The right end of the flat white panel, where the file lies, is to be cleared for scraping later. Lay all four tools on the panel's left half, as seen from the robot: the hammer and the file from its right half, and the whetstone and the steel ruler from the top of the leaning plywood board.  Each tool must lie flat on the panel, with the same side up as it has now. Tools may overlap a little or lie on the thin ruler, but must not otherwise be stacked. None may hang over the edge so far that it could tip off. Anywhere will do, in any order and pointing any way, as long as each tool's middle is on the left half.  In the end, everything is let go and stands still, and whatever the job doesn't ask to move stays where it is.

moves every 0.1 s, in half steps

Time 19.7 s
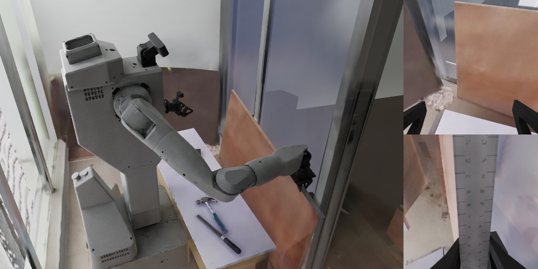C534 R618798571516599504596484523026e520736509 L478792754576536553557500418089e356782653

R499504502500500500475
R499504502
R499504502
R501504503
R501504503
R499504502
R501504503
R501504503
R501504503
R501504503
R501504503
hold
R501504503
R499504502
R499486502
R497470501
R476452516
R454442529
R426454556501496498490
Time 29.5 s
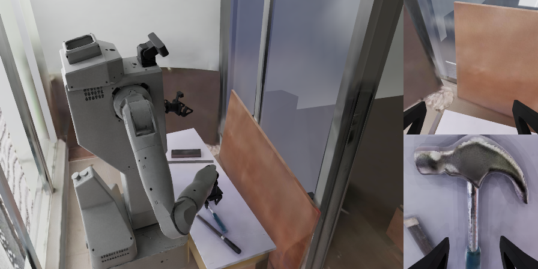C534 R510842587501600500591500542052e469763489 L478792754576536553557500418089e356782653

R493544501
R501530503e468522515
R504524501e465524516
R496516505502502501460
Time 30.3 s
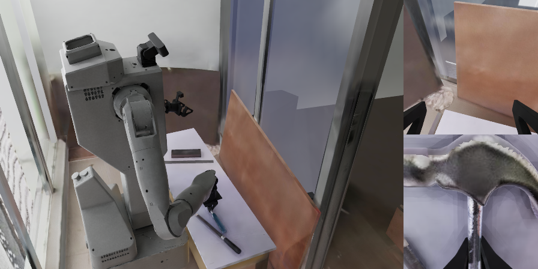C534 R510849587501600500591499541011e463767492 L478792754576536553557500418089e356782653

R500498500500500500490
R499498502500500500490
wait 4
R500482500
R500466500
R501428509501496498490
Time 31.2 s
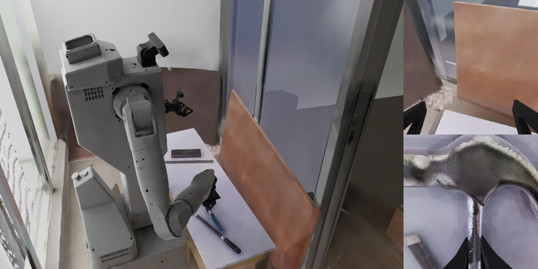C534 R506846586498600499591502542011e464767492 L478792754576536553557500418089e356782653

R507400520503494497490e513488490
R493416560504474495490e521510522
R476450598505456493490
R449478626504446500490
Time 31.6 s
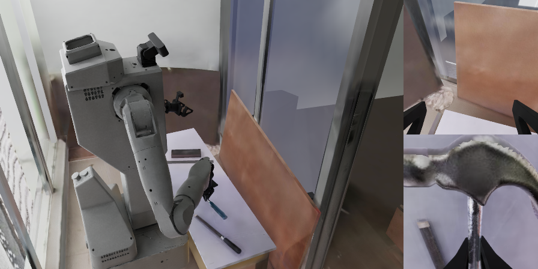C534 R501835596499600497580503560011e469768495 L478792754576536553557500418089e356782653

R451480631506446500490
R474480628509448495490
R480482624507448494490
R470484624503448497490e555524600
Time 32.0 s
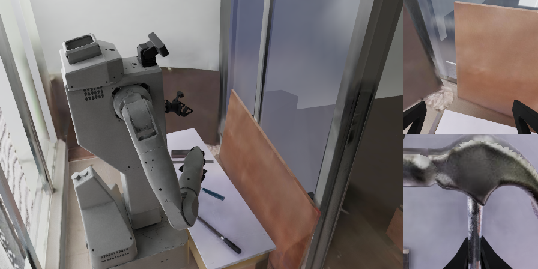C534 R491835618499600498552502585011e475775512 L478792754576536553557500418089e356782653

R462484627505448498490e557520605
R463482629505444498490
R468480634506446496490
R469486630508450497490
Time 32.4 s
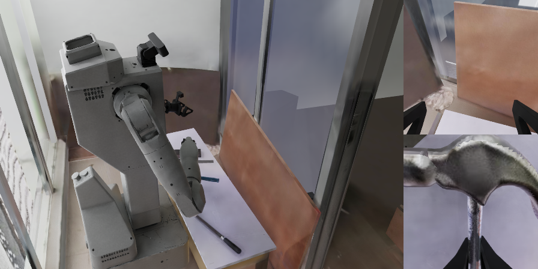C534 R481835639499600498516502599011e482779531 L478792754576536553557500418089e356782653

R463494623505450498490e540502615
R475528583504468500490e531496579
R498552553505484498490
R515552521
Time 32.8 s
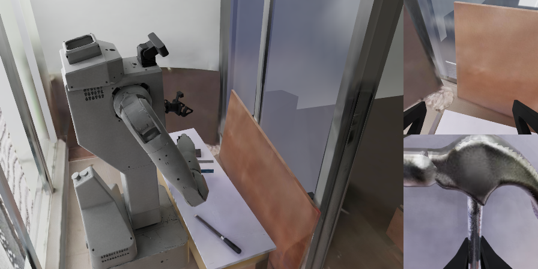C534 R475842653500600500496500600011e486780545 L478792754576536553557500418089e356782653

R511546500
R502528505
R501520513e507498509
R499506513502500501526e511494509
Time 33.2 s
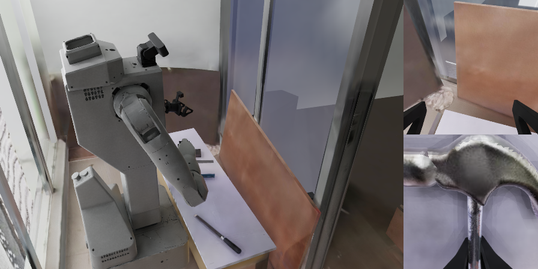C534 R476848653500600499496501600013e485780546 L478792754576536553557500418089e356782653

R504500510502500501526
R507500505503500499522
hold
hold
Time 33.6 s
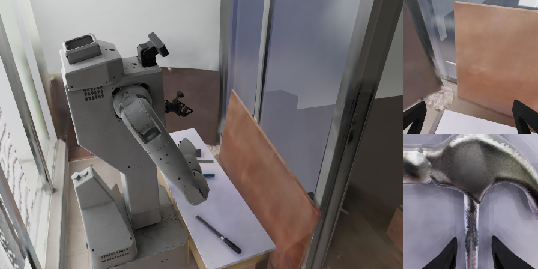C534 R476849653500600500496500600036e486779546 L478792754576536553557500418089e356782653

hold
hold
R501482503
R502466501
R501434496
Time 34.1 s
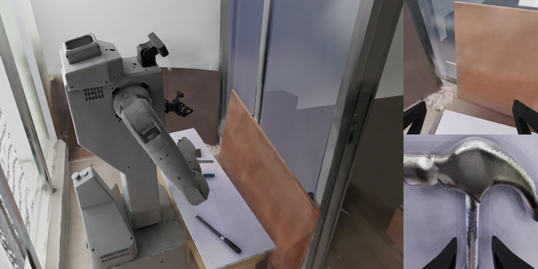C534 R475845653500600500495500600036e487779545 L478792754576536553557500418089e356782653

R507410494500502500500
R529418456503514499500e543470453
R546440417503522499500e544460412
R564474373498528499517
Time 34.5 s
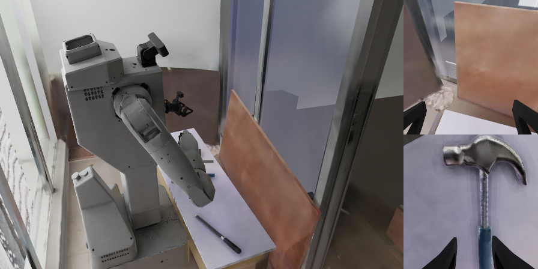C534 R480830645500600502504498600039e493774537 L478792754576536553557500418089e356782653

R568492353496532499517
R561498350497534501510e505444353
R554498345497536501500e500436351
R563494338497538501500e493426346
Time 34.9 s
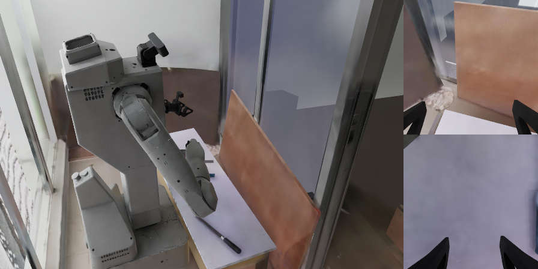C534 R489830624500600501522499598052e494766515 L478792754576536553557500418089e356782653

R571492328498540499500e484416342
R574492321498540499500e476406339
R570494317497540501500e470400344
R553496353496532500500e473418379
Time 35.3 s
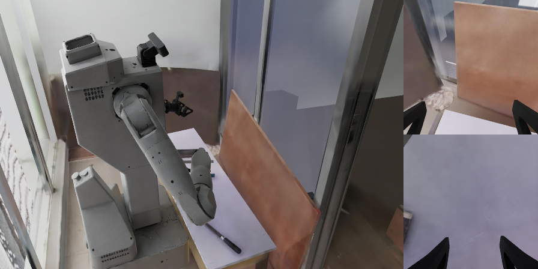C534 R499829603500600502539498592052e492755496 L478792754576536553557500418089e356782653

R554494351496532499500e472410383
R538496390496524499500e479432418
R538498390497524501500e478428422
R524498425499516502500
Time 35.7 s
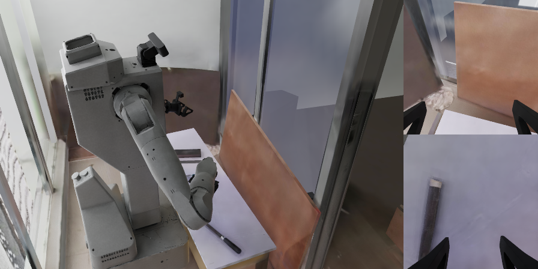C534 R508828583501600501554499584052e488743480 L478792754576536553557500418089e356782653

R528498414497518501500
R516498444498512499500
R528498414496518499500
R541496398500524500500
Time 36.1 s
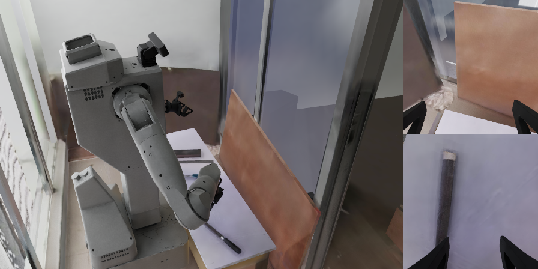C534 R512827571501600502563498578052e486732472 L478792754576536553557500418089e356782653

R548496375497528501500
R546500376494524500500
R533500403496518500500
R518500440497512501500
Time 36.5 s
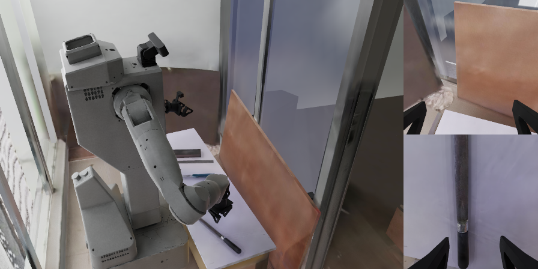C534 R521826550501600500574499567052e484718464 L478792754576536553557500418089e356782653

R511498461499508502500
R507498483
R503500493
hold
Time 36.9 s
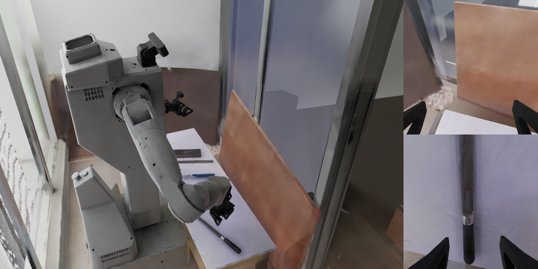C534 R522826547501600500576500565052e483715463 L478792754576536553557500418089e356782653

hold
hold
R498514499
R495526496
R488548493
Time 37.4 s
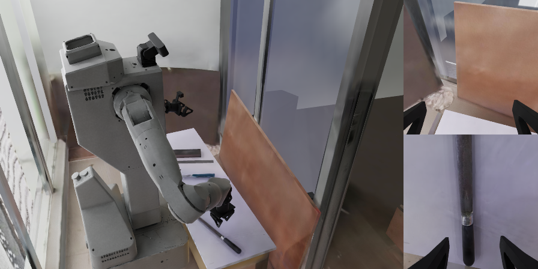C534 R522829546501600500576499565052e483717463 L478792754576536553557500418089e356782653

R481564493
R480574496
R485570500
R496556505
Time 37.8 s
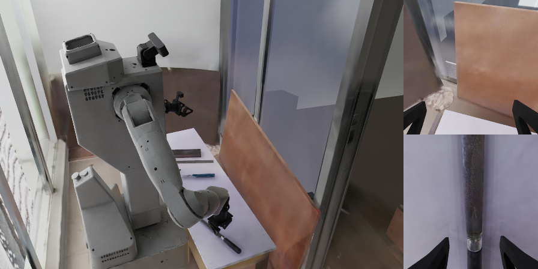C534 R520842545501600500576499565052e482724465 L478792754576536553557500418089e356782653

R499544504
R499534504
R497528503
R497516503500498500460
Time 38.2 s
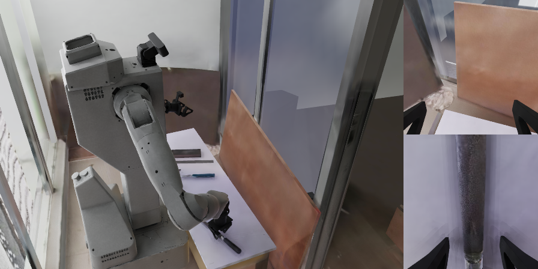C534 R520848545501600500576499565045e481728467 L478792754576536553557500418089e356782653

R497506501500498500460
R497500501500500500462
R500500500500500500483
R499500502500500500483
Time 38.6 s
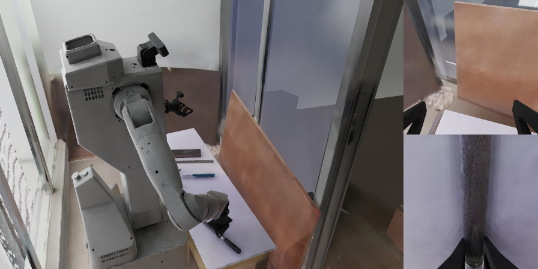C534 R520848545501600500576499565018e481728467 L478792754576536553557500418089e356782653

R499500502500500500483
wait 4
R500484500
R500466500
R498434506
R501410507498498499490
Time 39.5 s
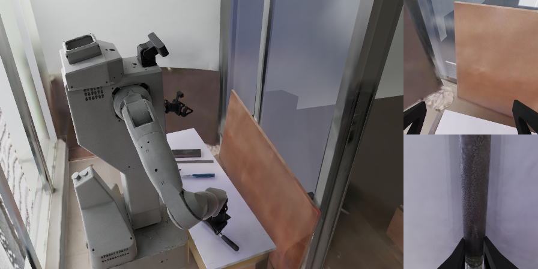C534 R517841546499600500575501566018e482726466 L478792754576536553557500418089e356782653

R495424554501488498490
R487448601501480496490
R474478638505476498490
R476490607506484500490
